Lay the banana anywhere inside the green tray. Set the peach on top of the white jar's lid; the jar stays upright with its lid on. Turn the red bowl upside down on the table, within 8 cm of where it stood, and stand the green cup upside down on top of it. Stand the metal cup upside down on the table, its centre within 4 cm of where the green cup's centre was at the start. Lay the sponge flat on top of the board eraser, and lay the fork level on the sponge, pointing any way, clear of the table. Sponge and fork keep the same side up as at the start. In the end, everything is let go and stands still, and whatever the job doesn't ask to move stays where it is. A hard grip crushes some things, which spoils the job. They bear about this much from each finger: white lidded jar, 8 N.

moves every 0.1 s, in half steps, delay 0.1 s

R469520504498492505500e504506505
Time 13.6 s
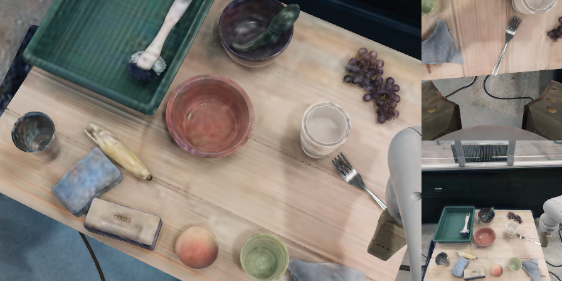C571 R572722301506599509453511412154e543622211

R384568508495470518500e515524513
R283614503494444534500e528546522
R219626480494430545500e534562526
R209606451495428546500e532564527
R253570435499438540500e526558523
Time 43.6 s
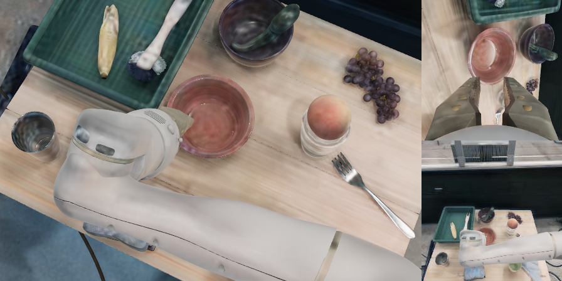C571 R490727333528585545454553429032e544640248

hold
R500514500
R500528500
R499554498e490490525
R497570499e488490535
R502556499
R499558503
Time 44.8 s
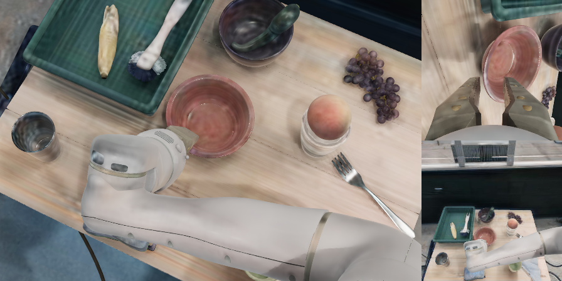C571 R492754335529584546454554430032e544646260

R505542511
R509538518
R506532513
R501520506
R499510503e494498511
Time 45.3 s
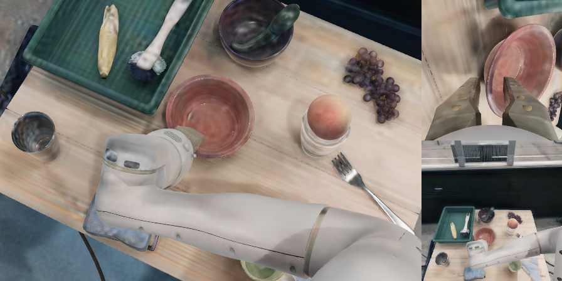C571 R494761338528584545454554429032e544651265

R498506501e494494507
R498500501499500498467
R498500501500500500467
R500500500500500500482
R500500500500500500494
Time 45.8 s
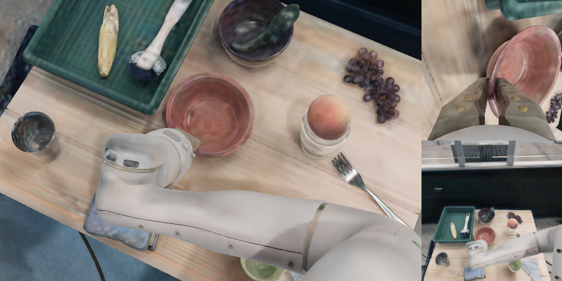C571 R493762338528585545454553429006e544651266

R502500499500500500494
R500500500500500500494
R500494500
R500488500
R500470500
R500456500
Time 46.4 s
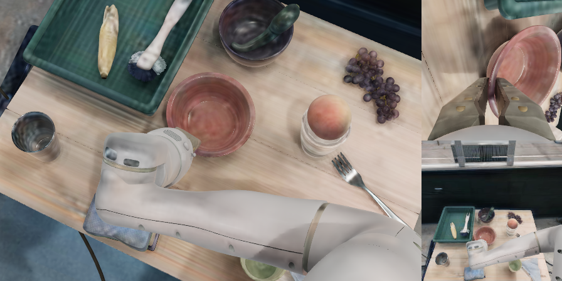C571 R493760338528585545454553429006e543649264

R501442502
R502438504
R502450504
R502464504
R503480501504502505494
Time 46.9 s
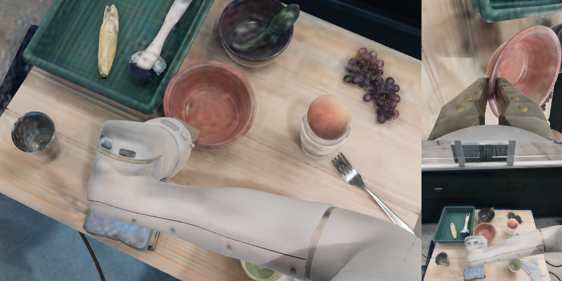C571 R493748338528585545454553429006e543642258

R504490503506506508494
R506494504512510516494
R503492507518512525494
R510494502518516529494
R512494501517516532494
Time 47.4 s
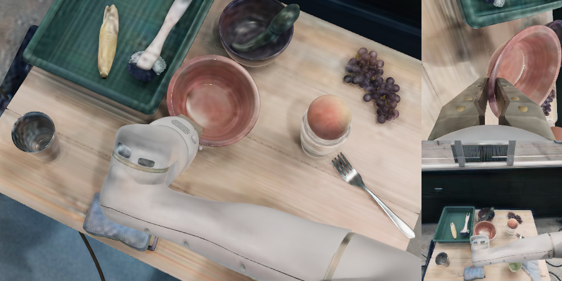C571 R494745340518583553439552440006e547644248

R512494503518516534494
R512494503516516534494
R510494502514516535494
R511492504514516535494
R511494504514514535494
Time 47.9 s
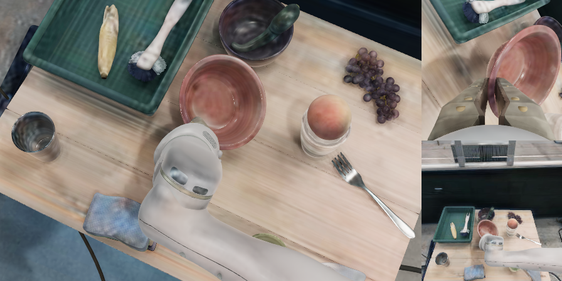C571 R495743341501577563418538456006e554652231

R511494506513514536494
R513494505511514537494
R511494504509514538494
R507498501507510523494
R504500500502504508494
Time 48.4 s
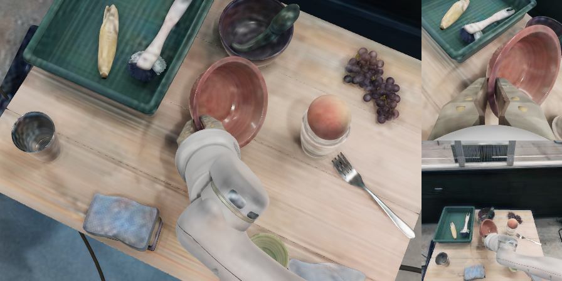C571 R498742342487570571407516468006e558661218

hold
hold
R499498503
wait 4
R501498502503500505494
R501498502502502510494
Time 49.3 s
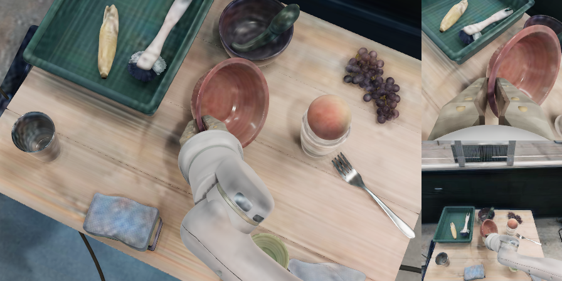C571 R497741343486569571407514467006e559664215

R507498501504508522494
R506496504506510531494
R512498501504510536494
R510496502503510539494
R514498502503510539494
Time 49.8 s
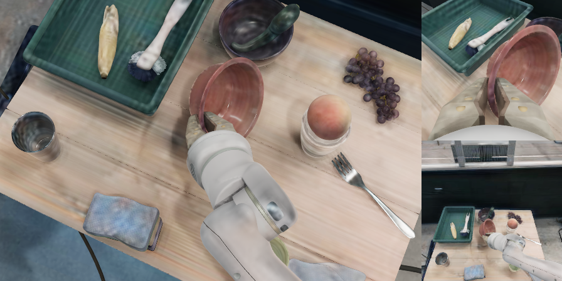C571 R498739344473560575404490474006e560671209

R512500503503508539494
R514500502501508539494
R512500503499508540494
R512500503499506540494
R511500504499506540494
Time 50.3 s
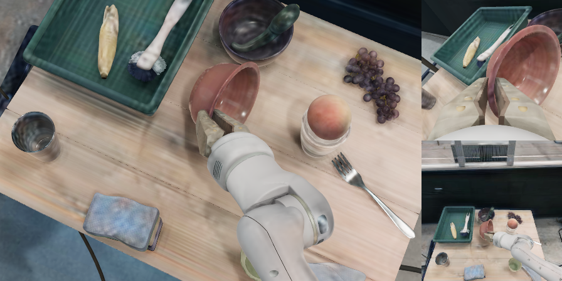C571 R500737345458547577412457478006e560683202

R511498504497506541494
R508498503496502539494
R508498503496500539494
R509498505495502542494
R509498505493500541494
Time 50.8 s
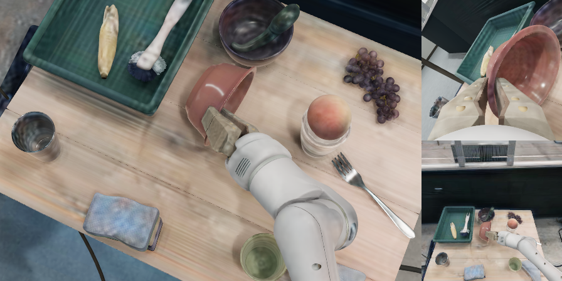C571 R502736346445532577432429481006e559701199

R506498504493498541494
R506498504493496541494
R504500505492496539494
R505500506491494537494
R503502505492492539494
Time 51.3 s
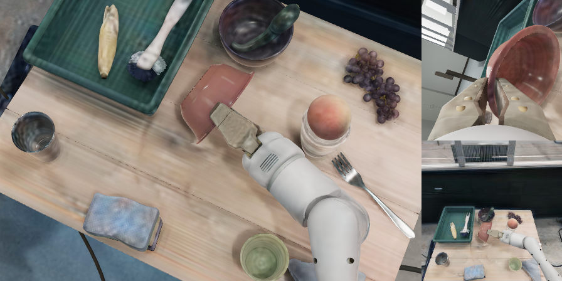C571 R505735347434516573462409486006e556716201

R503504505492492539494
R502506504489490538494
R503504505488490536494
R503504505490488536494
R503514501491490528494
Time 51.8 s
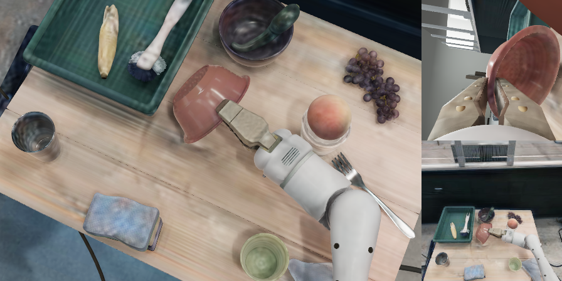C571 R506735348425499567495400492006e554725206

R504524500492492521494
R503524496496496511494
R501522497
R500514496499498503506
R500510496
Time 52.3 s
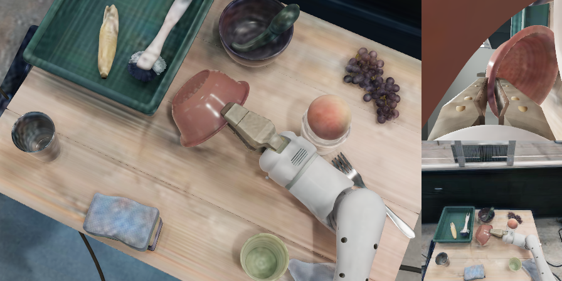C571 R508740348424494565504400495006e553730209

R501510493498498501514
R505512491
R511512486499500498506
R517512481496500497500
R526518475491500491512
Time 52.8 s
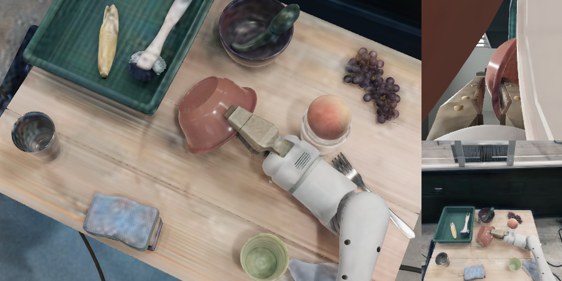C571 R510742346424495564504400496018e553728207

R533522471489500485513
R533530471483500479525
R529536473480500476519
R523538478478498473527
R519540484477498471519
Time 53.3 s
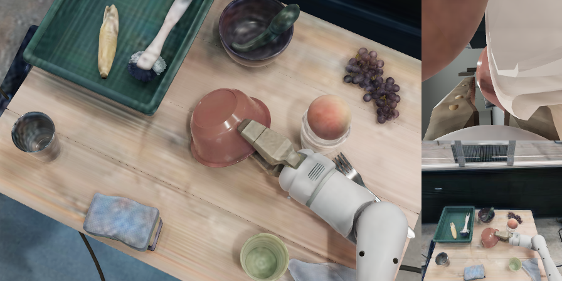C571 R517750340425518563486402512055e556719203

R514542487480500472523
R510542489481500474515
R514534482485498483512
R519524480490498489506
R525516477496500495500
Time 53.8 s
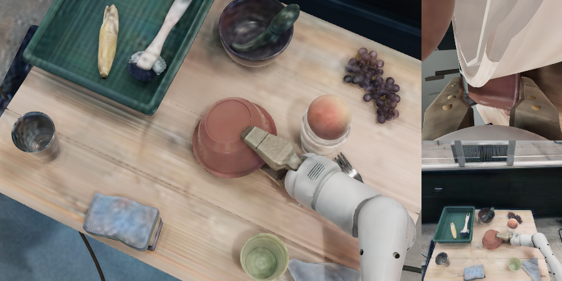C571 R521759337430540559468408525082e559709202

R528506476
R531500472
R530498470
R533478471497500499533
R533460471497500499533
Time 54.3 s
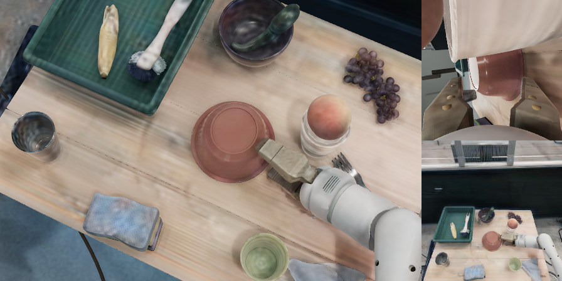C571 R528758331430541559468409526096e559706198

R529432477500500500519
R524418480
R516430486
R510452489
R503478492
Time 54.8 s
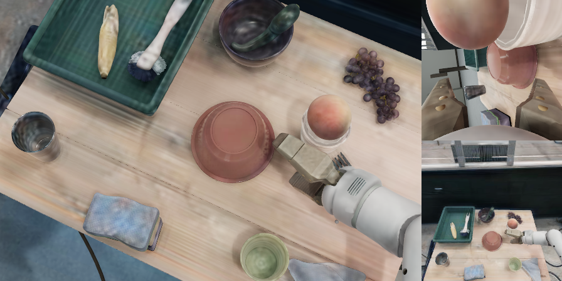C571 R533742327431541559468409526115e559698194

R500492496
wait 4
R501502497e499500498
R502504490505498496500e498502490
R505506482510498493500e494508478
R505510473515498491500e491512467
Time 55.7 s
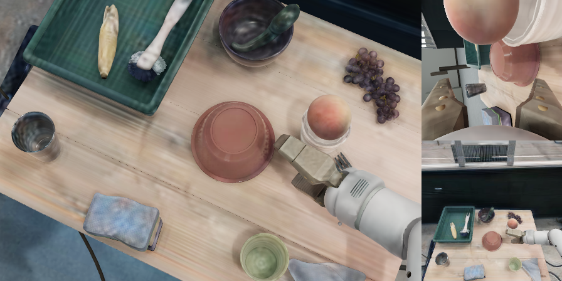C571 R534742325431541559465409522115e558698191

R506512466521496488500e487518458
R506512457524496486500e482520449
R506514453525496484500e478524440
R507514448529498482500e474526435
R505514445534498479500e469528429
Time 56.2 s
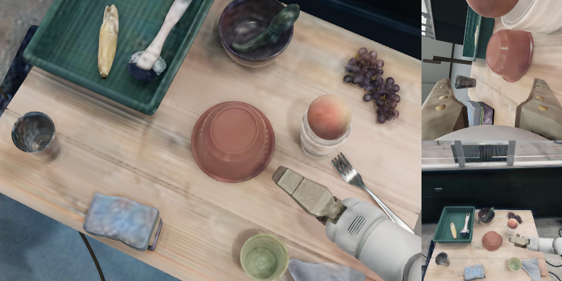C571 R535744315434537565451413499115e554702179

R503512441535498477500e463528427
R501514440535498475500e461530426
R500510443536498474500e454532426
R498506444537500471500e450532426
R494504445537500471500e446532428
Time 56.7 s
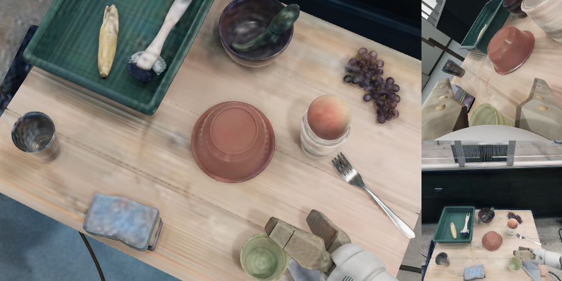C571 R534746300439529574432434470115e544709161

R492504446536502470500e443532432
R491502449536502470500e442532434
R491500453535502470500e442530439
R489498459533504471500e444530447
R489496463531504472500e444528451
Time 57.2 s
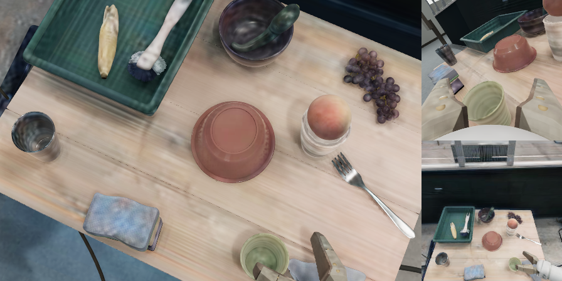C571 R531746288446521582417469453115e531716146

R488496466527504474500e447524459
R489494472523504478500e453522465
R492496477520504482500e460520470
R494496483516504483500e466516479
R494498487512504488500e474512483
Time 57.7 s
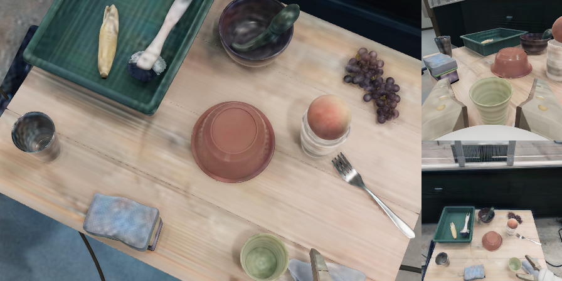C571 R528744281452514586413496452115e521720138

R497498495506502493500e484508490
Re494504496
hold
hold
hold
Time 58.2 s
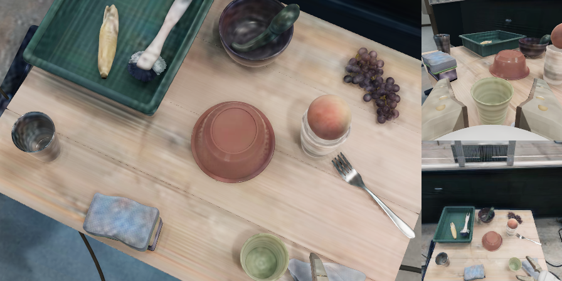C571 R528744280453513587412500452115e518722136

hold
R496510506
R494518511
R487536524
R482552533
R479556536
R479554536
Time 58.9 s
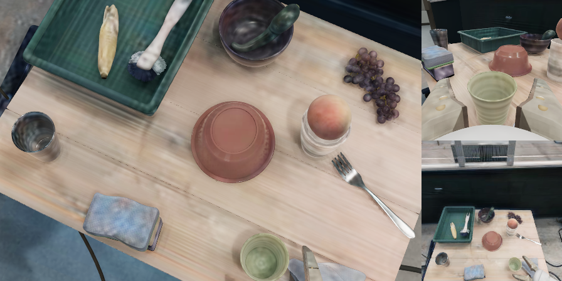C571 R525753285453513587412501453115e519726139

R483544530
R487536524
R492524515501500502460
R494516510501500502460
R498508505500500500460
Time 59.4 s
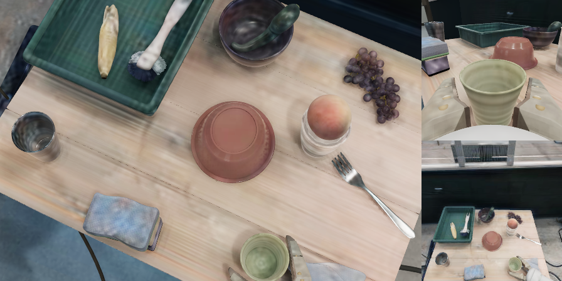C571 R522760290453512587412500452086e521732143

R500504504499500498460
R501504502499500498460
R501504502500500500460
R500500500
R501494502
R500476500
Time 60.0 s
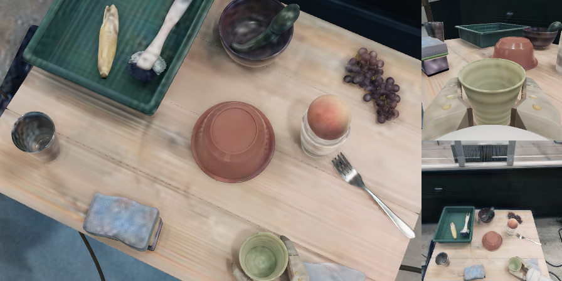C571 R522760291453512587412500452086e521732143

R500460500
R504458500
R504466500
R502482499479508539490
R502492499457514578490
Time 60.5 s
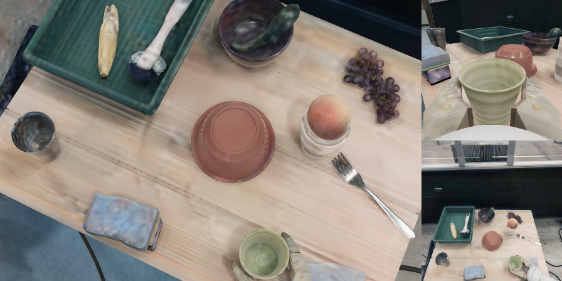C571 R522752291453512588412486455086e523726142

R501500497451514587490
R500500500451512587490
R500502500451512587490
R498502501451512587490
R497502499451514587490
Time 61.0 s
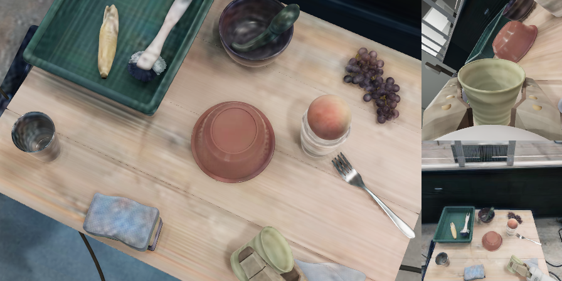C571 R523753291454513588456411490086e530714143

R497502499449514588490
R499502498450512590490
R500502500451512589490
R500504500451512587490
R497502499449512588490
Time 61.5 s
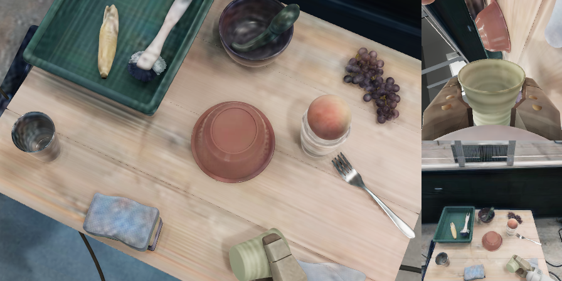C571 R523754291453514587539415534086e537700146

R498502501451512587490
R498502501451512587490
R499502498451512587490
R499502498449512588490
R500502500469506548490
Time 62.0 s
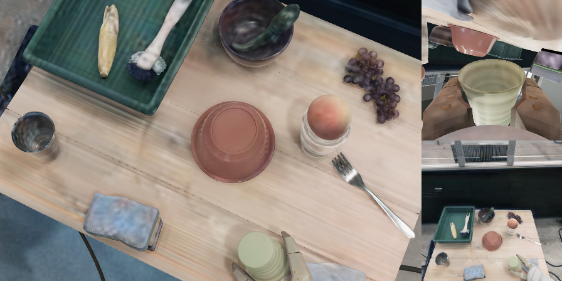C571 R522754290452514587587494549086e544687153

R498502501491500509490
hold
hold
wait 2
R498490514503500501490
R495482527
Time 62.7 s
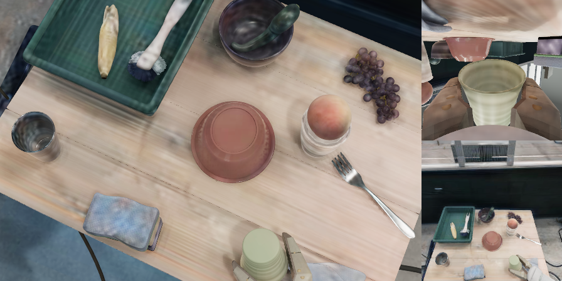C571 R522754291452515586587500549086e547683157

R488464554505500502490
R482452575506500504490
R479452578507500506490e533494560
R480462571506498504490e530496559
R481468567505498502490
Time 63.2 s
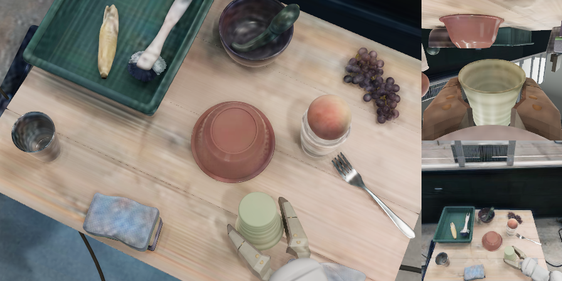C571 R519745307452510587588500548086e551683165

R488478541
R488484541505498502490
R490484558505500502490e521512550
R483476572506500504490e525518563
R486486544
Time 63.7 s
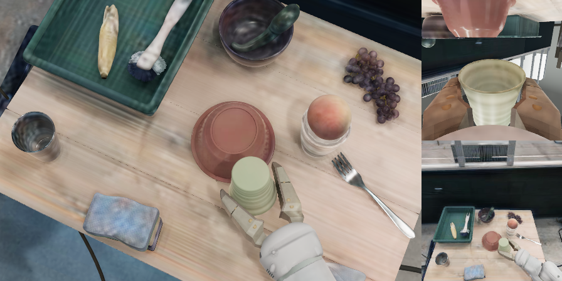C571 R516739321452506588588499548086e556686176

R486492546504498503490
R489494561506500504490
R479488574509498505490
R481496573507500506490
R482504575506500504490
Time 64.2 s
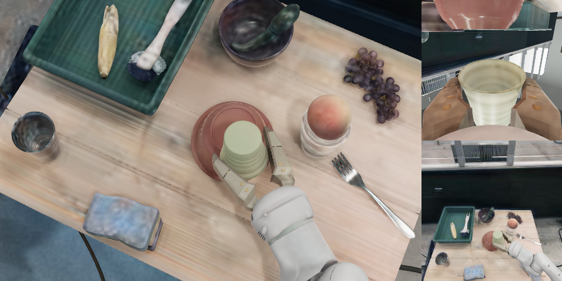C571 R513737336452500588588499548086e560693189

R482508566506500504490
R484518554
R487530544504498503490
R492534526
R494534510
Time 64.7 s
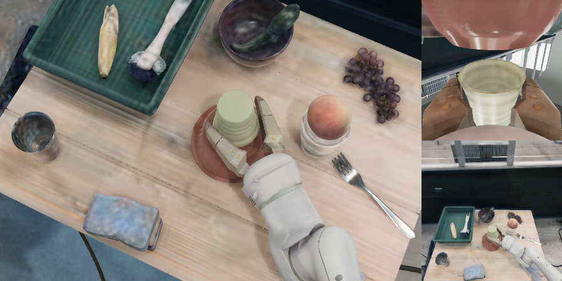C571 R510742348451496587587499549086e561702200

R497524499500500500531
R499514498500500500531
R500506500500500500525
R500504500500500500506
R504496489
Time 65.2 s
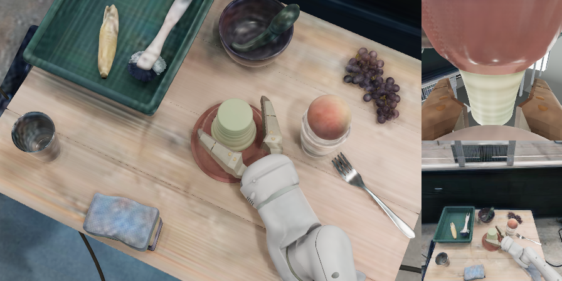C571 R510746348451496587587500549114e561704200

R510488480
R521464466500500500495
R528444456500500500495
R529420458
R525404464
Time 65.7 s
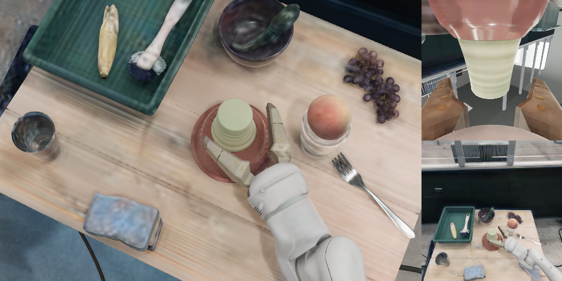C571 R514736340451496587587501549110e561695194

R516396477
R511398486
R506422495
R504446498
R502474499
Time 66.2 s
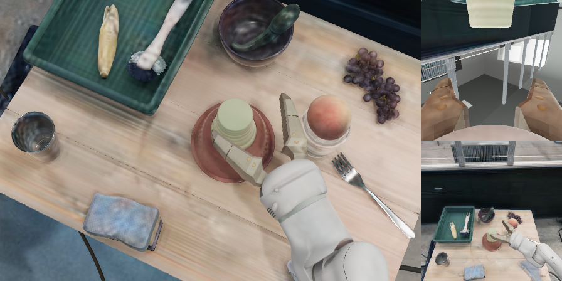C571 R516715337451496587587500549110e559680188

R502490499
hold
hold
R490502502500498500500e502500508
R454512515496488497500e510490540
R404526530492474493500e519474586
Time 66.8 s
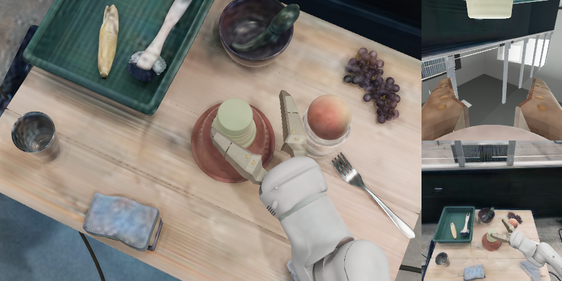C571 R513715338449497586586500551110e559676194

R356536537489460490500e519458630
R323542533488450488500e513446664
R305546523488444484500e499438686
R299546511487442482500e481434695
R303542495487442482500e462434692
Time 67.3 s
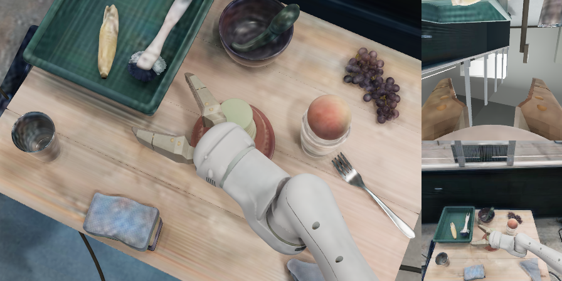C571 R471726344419513558558499581110e559665228

R317536482490444483500e447438682
R340530476494450483500e436444660
R368524474495458485500e436452632
R402516475497468488500e446464596
R440508482498480492500e463478557
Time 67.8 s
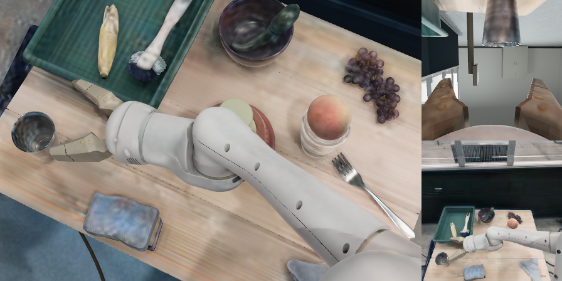C571 R436733339406527522523500597110e549653262

R476504491500490496500e484490523
R495502498
hold
hold
hold
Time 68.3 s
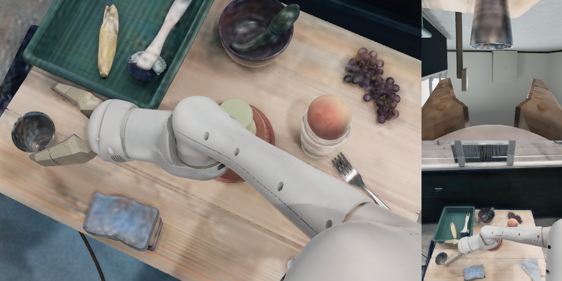C571 R433734338406529518519500598110e545652268

R499514498
R499530498
R492554502
R486568504
R487552500e494534534
R479552503e490534536
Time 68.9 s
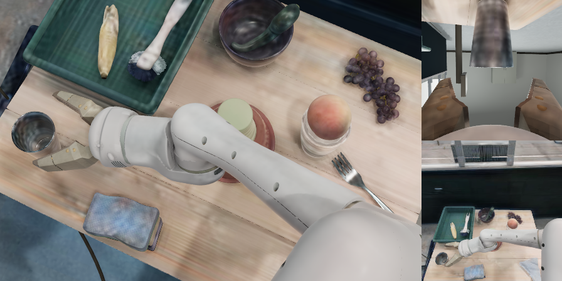C571 R431744338406529518519499598110e545659273

R469560506
R472552502
R472550502
R469558506
R470554503
